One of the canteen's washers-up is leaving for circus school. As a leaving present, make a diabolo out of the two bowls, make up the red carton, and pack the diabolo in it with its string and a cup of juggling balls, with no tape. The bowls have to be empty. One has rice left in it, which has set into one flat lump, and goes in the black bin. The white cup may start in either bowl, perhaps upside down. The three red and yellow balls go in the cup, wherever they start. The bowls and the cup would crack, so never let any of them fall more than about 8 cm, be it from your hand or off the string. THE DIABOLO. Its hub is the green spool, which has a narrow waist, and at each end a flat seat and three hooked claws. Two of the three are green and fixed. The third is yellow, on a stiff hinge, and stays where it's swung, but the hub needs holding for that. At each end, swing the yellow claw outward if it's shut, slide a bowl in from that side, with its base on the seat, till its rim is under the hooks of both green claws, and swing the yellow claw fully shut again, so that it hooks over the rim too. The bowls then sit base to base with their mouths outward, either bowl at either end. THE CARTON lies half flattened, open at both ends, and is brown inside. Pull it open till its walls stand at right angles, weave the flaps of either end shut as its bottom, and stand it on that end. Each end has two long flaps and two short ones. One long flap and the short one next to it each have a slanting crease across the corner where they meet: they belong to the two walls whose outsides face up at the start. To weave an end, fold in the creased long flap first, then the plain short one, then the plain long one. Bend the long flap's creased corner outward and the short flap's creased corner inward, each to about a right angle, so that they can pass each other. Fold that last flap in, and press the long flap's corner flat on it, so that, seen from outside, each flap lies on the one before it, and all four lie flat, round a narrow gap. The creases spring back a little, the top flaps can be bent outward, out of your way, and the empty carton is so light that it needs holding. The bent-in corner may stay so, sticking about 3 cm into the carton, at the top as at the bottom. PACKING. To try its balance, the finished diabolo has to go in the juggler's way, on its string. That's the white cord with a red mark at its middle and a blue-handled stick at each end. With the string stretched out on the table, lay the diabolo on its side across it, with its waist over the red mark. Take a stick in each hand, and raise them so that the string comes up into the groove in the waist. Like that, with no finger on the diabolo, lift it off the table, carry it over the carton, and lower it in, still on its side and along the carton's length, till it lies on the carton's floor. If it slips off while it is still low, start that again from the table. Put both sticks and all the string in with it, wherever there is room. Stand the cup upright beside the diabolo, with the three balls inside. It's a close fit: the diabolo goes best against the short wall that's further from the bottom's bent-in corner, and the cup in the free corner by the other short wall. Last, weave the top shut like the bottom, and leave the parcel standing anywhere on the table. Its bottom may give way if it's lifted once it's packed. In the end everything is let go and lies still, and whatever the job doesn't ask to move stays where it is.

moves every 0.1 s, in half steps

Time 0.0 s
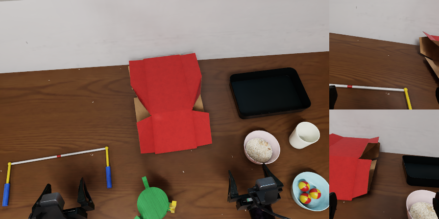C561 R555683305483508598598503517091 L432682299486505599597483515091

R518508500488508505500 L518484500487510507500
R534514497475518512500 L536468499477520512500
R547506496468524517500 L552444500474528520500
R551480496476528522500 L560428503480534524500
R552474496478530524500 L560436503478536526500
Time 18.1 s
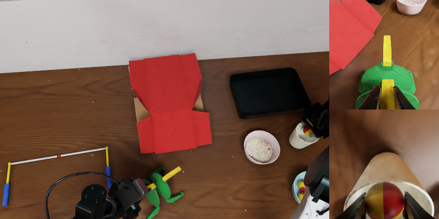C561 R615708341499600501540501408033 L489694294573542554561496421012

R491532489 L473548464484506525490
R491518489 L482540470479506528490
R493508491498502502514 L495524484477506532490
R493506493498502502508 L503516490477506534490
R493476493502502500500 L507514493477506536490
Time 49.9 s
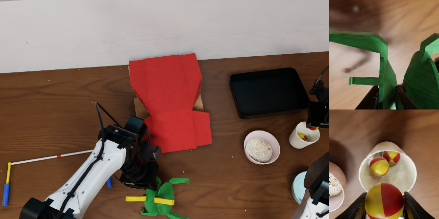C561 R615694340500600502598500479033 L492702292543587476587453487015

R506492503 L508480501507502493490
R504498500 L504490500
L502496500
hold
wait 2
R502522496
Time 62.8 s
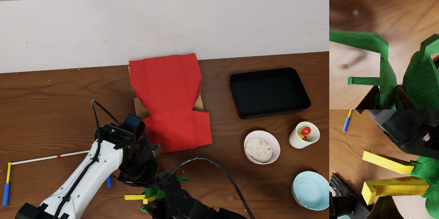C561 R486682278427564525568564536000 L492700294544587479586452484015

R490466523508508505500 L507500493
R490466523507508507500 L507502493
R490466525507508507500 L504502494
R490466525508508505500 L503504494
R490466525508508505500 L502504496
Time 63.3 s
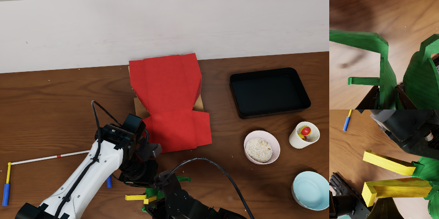C561 R486682277427564525568564536000 L493699293546586478586451485015

R490466525507510507500 L502504496
R490466525507510507500 L502504496
R490466525508510505500 L502504496
R490466525508510505500 L500504496
R490466527508510505500 L500504496
R490466527508510505500 L500504498
R492466527508510505500 L498504498
R520462528509508507500 L498504498
R550460526509508509500 L498504498
R548460522509506509500 L498504498
R559462517510508503500 L492508501
R568470506506506495500 L490508503
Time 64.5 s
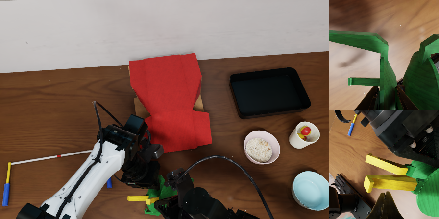C561 R494677278426562527567565536000 L494699292547585477585449486015

R568468502504504496500 L490508503
R567462518504510496532 L490508503
R572466528503516490532 L490508503
R559464533503516490519 L488508503
R550470548505518490500 L488508503
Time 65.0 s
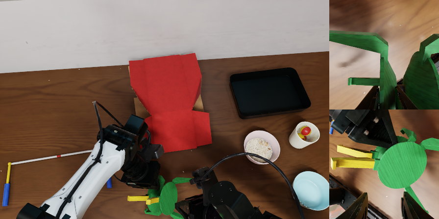C561 R509677280434569530575560528032 L494699292547585477585449486015

R549484560501522486500 L488508503
R545496558499520484500 L488508503
R545502562498522482500 L488508503
R550506567496524480500 L490508503
R547500562498522482500 L490508503
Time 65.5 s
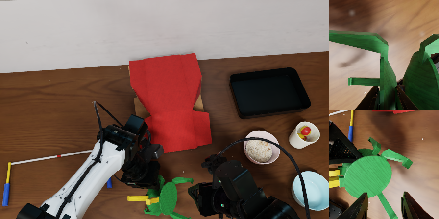C561 R519681289448579533585551512032 L494699292546586477585450485015

R552504567496524480500 L492506501
R558504571496526478500 L494506501
R554504569498524478500 L494506499
R558506569496524478500 L494506499
R564506572494526475500 L494506499
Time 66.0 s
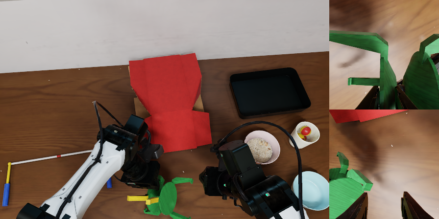C561 R527686298463588531591541495032 L494699292546586477585450485015

R560506569494524475500 L494506501
R562510570492524475500 L494506501
R568510572492526475500 L494506499
R564508570492524475500 L494506499
R568510570490524475500 L496504500
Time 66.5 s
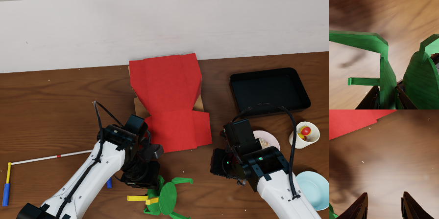C561 R537692309479595524594527478032 L494699292546586477586450485015

R570512572488526475500 L496504500
R568512568490524475500 L496504500
R570514568488524475500 L496504500
R574514571486526475500 L496504500
R572514570486524477500 L496504500
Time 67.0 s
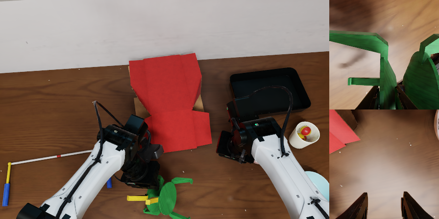C561 R546697319492599515593513465032 L494699292546586477586451485015

R574518569484524477500 L496504500
R574516569484526477500 L496504500
R573516566486526479500 L496504500
R558508549494520481500 L498504500
R553504543493516483500 L498504498
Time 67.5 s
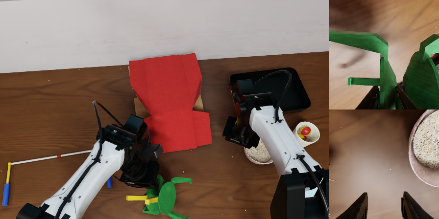C561 R555702329503600501588498453032 L493699293545586478586451484015

R549502538493516485500 L500504498
R551506540493516485500 L500504498
R549508534493514485500 L500504498
R546504530495512488500 L500504498
R542502530497512488500 L500504498
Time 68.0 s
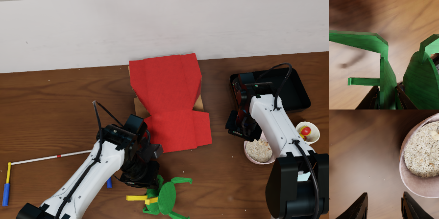C561 R559704334506600495586492450032 L493699293545586478586451484015

R540502526497512488500
R540504524495512488500
R540504524495512488500
R538502523497510490500
R535500517499510490500
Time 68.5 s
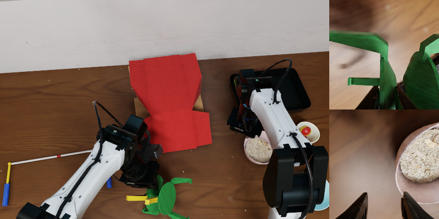C561 R561705336508599491584488447032 L493700293545586477586451485015

R531498513501508490500
R529498513501508490500
R529498511501506492500
R527498510501506492500
R527498510501506492500
R527498510499506492500
R527498510499506492500
R527498512501506492500
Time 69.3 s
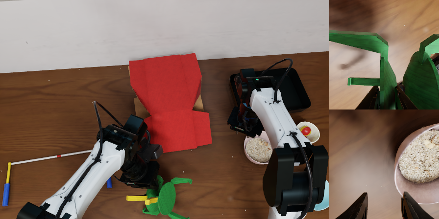C561 R562705337509599491584488447032 L493700293545586477586451485015

R527498510501506492500
R527498510501506492500
R527498510501506492500
R527498510501506492500
R527498508499506492500
R527498508499506492500
R527498510501506492500
R527498512501506492500
R527498510501506492500
R527498510501506492500
R527498510501506492500
R527498510501506492500
R527498510501506492500
R523500510501506492500
R516500505499504494500
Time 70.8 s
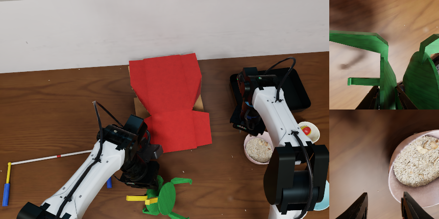C561 R564705338511599491582486445032 L493700293545586477586451485015

R508500503
R504500502
hold
hold
R506522499
R510538497
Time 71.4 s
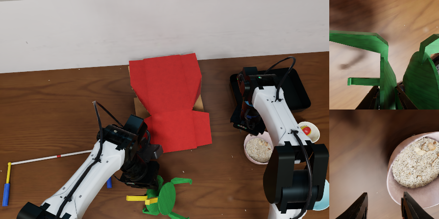C561 R565705338512599491582485445032 L493700293545586477586451485015

R513544491
R512550479492500499500
R510548481494498499500
R508544481494498499500
R506536480492498499500
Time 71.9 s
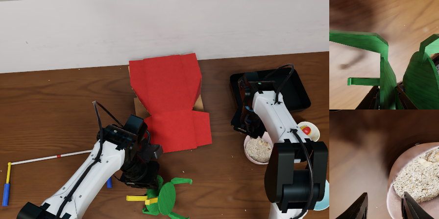C561 R566712339512599493581487443032 L493700293545586477586451485015

R506532480492498499500
R504532482494496499500
R506534482494496499500
R506534482492496499500
R506534482492496499500
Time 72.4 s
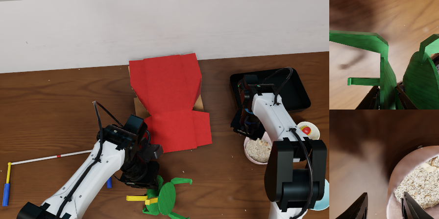C561 R567715339512599493581486443032 L493700293545586477586451485015

R504530482492496499500
R504524480494498499500
R504518482494498499500
R504514482494498499500
R503512484494498499500
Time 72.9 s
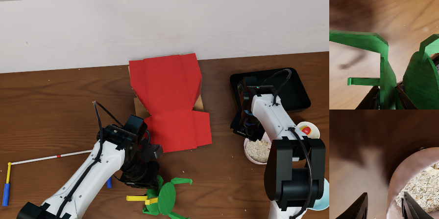C561 R567717339512599493581486443032 L493700293545586477586451485015

R501512484494498499500
R501512484494496499500
R501512484494496499500
R501512484494498499500
R501512484494498499500
R501512484494498499500
R501512484494498499500
R501512484494498499500
R501512486
R501508490
R501506494
R500504496
R500504496
R500504498
R500504496
R500504498
R500504498
R500504498
R500504498
R500504498
hold
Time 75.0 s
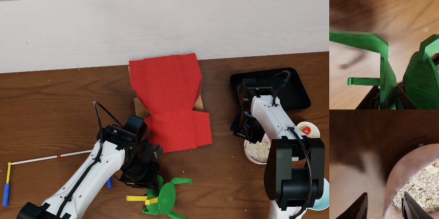C561 R567718337512599491581485444032 L493700293545586477586451485014

hold
hold
hold
R500500498500500500469
R500500500500500500469
R500500500502500500489
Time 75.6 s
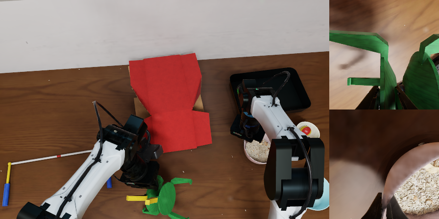C561 R567718336512599490581484444005 L493700293545586477586451485014

hold
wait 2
R500460500
R500422500
R505384514508506499496
R510354549526512498496
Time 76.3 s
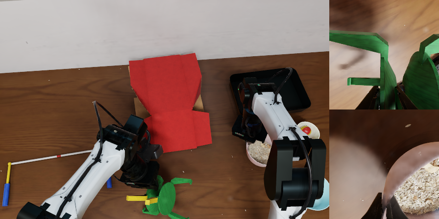C561 R568711334513598483581480445005 L493700293545586477586451485014

R522348570541524495496
R530350573547534492496
R536362573549542490496
R538372570549546490496
R539392566547546492496
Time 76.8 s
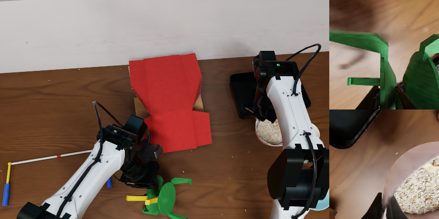C561 R573691347515599502568491427005 L493700293545586477586451485014

R539410562545548492496
R539428560541548493496
R539440562541548493496
R541452564541548495496
R541454562541548495496
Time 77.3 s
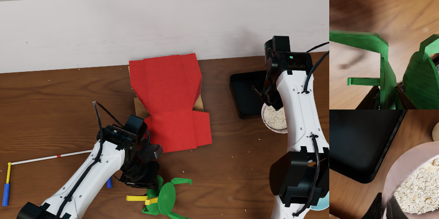C561 R579684358521596519546507412005 L493700293545586477586451485014

R541452562542548498496
R541450562544548498496
R541448562544548500496
R541448560544548502496
R541448560546548504496
